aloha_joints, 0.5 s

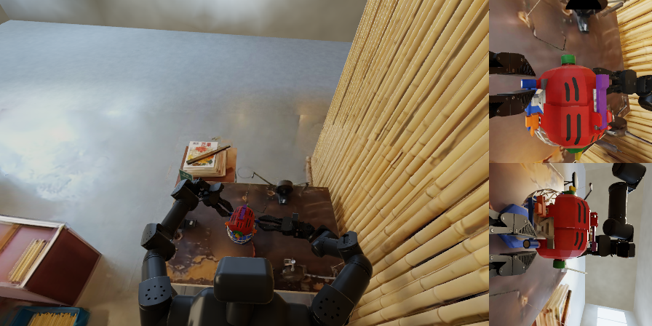R joints -73 -46 131 -71 -82 -49 38, 492 -85 111, 23 95 -23, 97 -24 0, 25. L joints -59 26 -50 -53 4 2 -86, 531 83 121, -14 -65 -75, -97 23 -2, 24. Camera -99 -3 1261, 66 1 -75, 5 -100 2
[-1.037, 0.455, -0.873, -0.933, 0.066, 0.034, -1.504, 0.23, -1.276, -0.795, 2.291, -1.238, -1.435, -0.855, 0.663, 0.23]

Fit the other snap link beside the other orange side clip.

[-1.043, 0.454, -0.875, -0.924, 0.062, 0.032, -1.510, 0.28, -1.281, -0.796, 2.295, -1.238, -1.428, -0.851, 0.657, 0.28]
